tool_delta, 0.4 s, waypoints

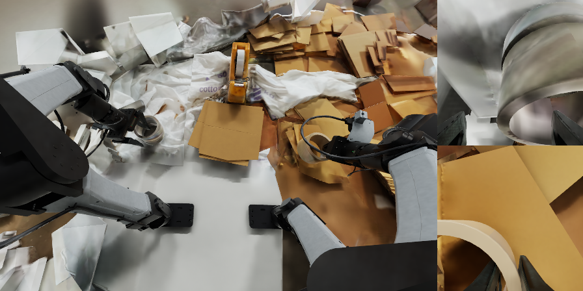R 346 465 149, 3 91 42, 96 9 -26, 16. L -267 494 204, 33 94 -11, 20 4 98, 63. Camera 561, -1 95 32, 100 1 0

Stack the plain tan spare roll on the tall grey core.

R512423479504506491484 L506503468497502497501
